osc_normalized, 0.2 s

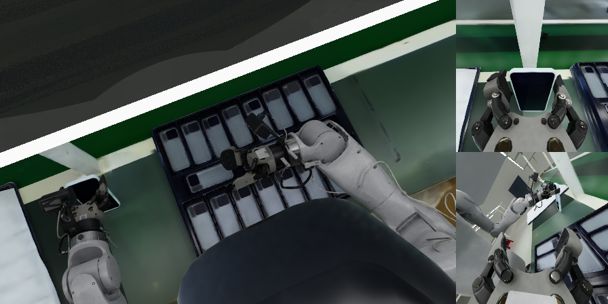R 333 -37 217, 5 100 6, 72 0 -70, 104. L 454 300 148, 93 -5 -37, -4 -100 3, 87. Camera 191 18 1015, 23 -9 -97, -39 -92 0

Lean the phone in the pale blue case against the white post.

[0.000, 0.000, 0.000, 0.000, 0.000, 0.000, -0.72, 0.036, 0.023, -0.019, 0.023, -0.012, 0.039, -0.03]
